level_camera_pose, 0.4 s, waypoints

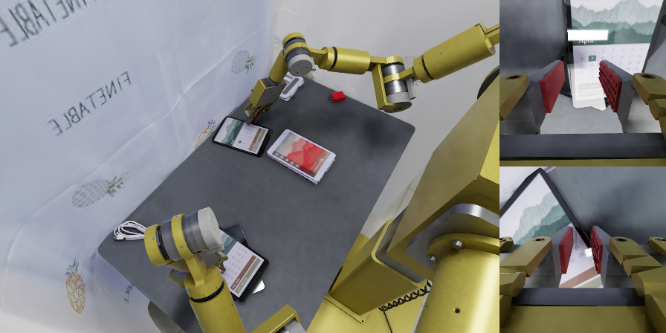R 4 851 756, -34 94 4, 80 26 54, 20. L -90 810 194, 16 98 10, 57 -17 81, 38. Camera 876, 0 84 54, 100 0 0
R501713439466594504580526554020 L477702298516598510557483581038

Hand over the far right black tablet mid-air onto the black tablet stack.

R497713433466594503580527554019 L477702298516598510557483581040
